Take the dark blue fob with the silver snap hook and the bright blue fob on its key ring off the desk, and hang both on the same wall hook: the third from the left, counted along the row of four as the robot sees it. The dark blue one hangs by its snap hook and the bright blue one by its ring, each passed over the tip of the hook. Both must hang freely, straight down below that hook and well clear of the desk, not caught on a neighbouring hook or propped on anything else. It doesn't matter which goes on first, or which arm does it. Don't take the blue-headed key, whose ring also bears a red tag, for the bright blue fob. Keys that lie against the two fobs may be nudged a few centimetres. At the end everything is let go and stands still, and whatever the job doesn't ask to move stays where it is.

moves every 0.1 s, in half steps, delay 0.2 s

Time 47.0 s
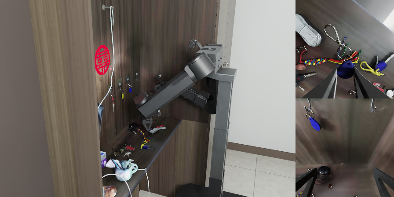C521 R506678759414538533536501593099e619688725 L500721687513599503523500403028e496649621

L508474536509460486490
L498472529508460488490
L492470523509460490490e478472478
L491468521508464493490e476470477
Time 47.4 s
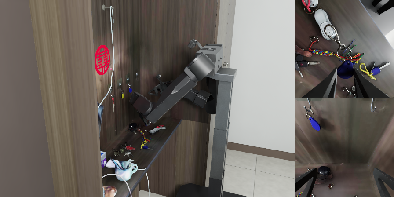C521 R506678759414538533536501593099e619688725 L500713693518598512550501413028e501656618

L480462510504468499490
L481452527512466497490
L493450535516466496490
L492450533517464493490
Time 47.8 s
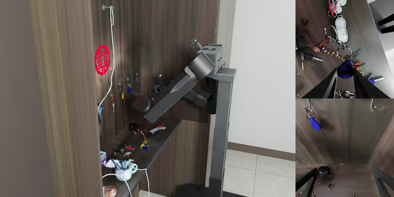C521 R506678759414538533536501593099e619688725 L500708698520595522572501431028e500654615

L500458528519466493490
L500462528519466494490
L500458532520468496490e514514486
L498456538521468498490e512514493
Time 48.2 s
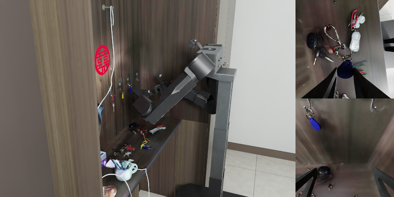C521 R506678759414538533536501593099e619688725 L497698706516591538588505453028e502656613

L494454535520470501490
L498458538523470499490
L499460541526470500490
L503456551527472504490
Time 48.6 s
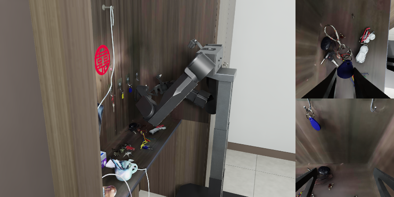C521 R506678759414538533536501593099e619688725 L494691712504586551597509477028e505660612

L504452552528472506490
L502456549528474506490
L499460546529474508490
L496464543528474510490
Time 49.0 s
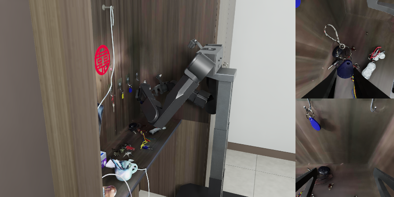C521 R506678759414538533536501593099e619688725 L491684720487576564599515502028e511666615

L497466542528476510490
L497472540527476513490
L491476538526476516490
L493484537524480516490
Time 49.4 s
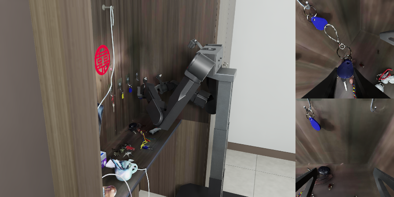C521 R506678759414538533536501593099e619688725 L488678728466560572594524525028e518672620

L490490534523480519490
L488508530514486514490
L491522527506494504490
L487518520501494504490
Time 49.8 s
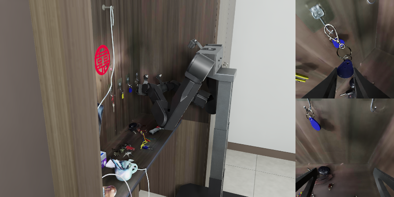C521 R506678759414538533536501593099e619688725 L483671735446539575584532544028e524676626

L484512515
L490510517
L487508516e482488509
L484502515e478484509
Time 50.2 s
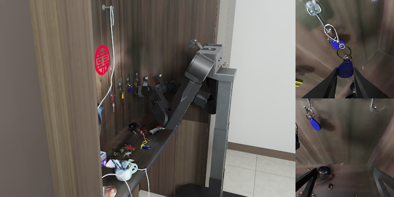C521 R506678759414538533536501593099e619688725 L481675738443537573582533547028e525676629

L489496511
L488502507
L488506509
L486506508
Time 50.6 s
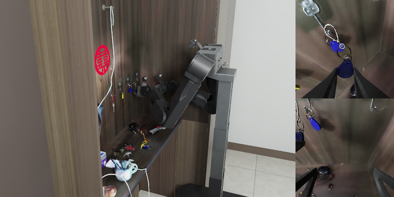C521 R506678759414538533536501593099e619688725 L479675740443537573582533547028e523675630

L490498508
L496496506
L498494505
L498492505
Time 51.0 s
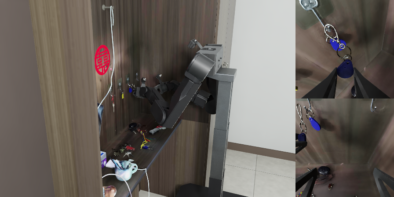C521 R506678759414538533536501593099e619688725 L478677740443537573582533547028e523674631

L498492505
L498492505
L498492505
L498492505
L498494505
L500498504
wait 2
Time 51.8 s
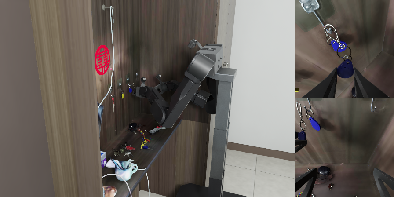C521 R506678759414538533536501593099e619688725 L477676740443537573582533547028e522674631

hold
L498500505
L494500507
L490502508
L490502506
L491504506
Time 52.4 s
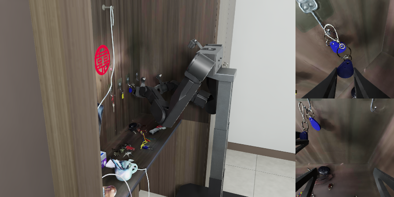C521 R506678759414538533536501593099e619688725 L477677741443537573582533547028e522673632

L493504503e485490500
L491504504e483488500
L486506503
L490512502
